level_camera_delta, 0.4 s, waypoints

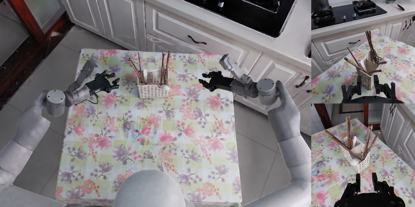R 204 942 518, -73 49 48, 55 0 83, 24. L -163 927 511, 69 39 61, 66 0 -75, 25. Camera 1243, 0 92 40, 100 -1 0

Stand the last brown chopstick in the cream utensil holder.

R500500500500500500501 L490499496496503506501
